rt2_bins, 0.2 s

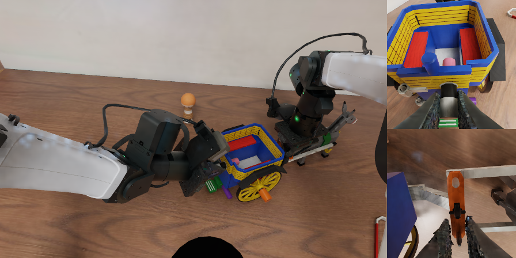R 401 -214 80, 0 1 -100, 46 -89 -1, 13. L 313 -30 111, 43 -75 -50, -89 -45 -9, 15. Camera -25 2 567, 70 4 -71, 9 -100 3

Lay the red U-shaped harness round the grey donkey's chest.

0 128 128 128 128 128 128 206 128 128 128 128 128 128 231
